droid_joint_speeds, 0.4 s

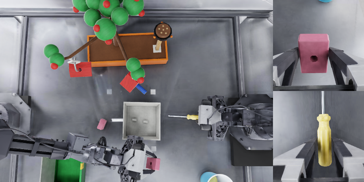R joints -4 -23 76 0 10 0, 14 -248 39, 1 46 -89, 100 -5 -1, 18. L joints -15 22 23 2 -12 -13, -141 -74 96, -21 -81 -55, -98 15 17, 38. Camera -6 -5 883, 14 -2 -99, 0 -100 2

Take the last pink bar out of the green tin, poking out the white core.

[0.00, 0.00, 0.00, 0.00, -0.01, 0.00, 0.94, -0.05, 0.15, -0.68, -0.20, 1.46, -0.02, 0.53]
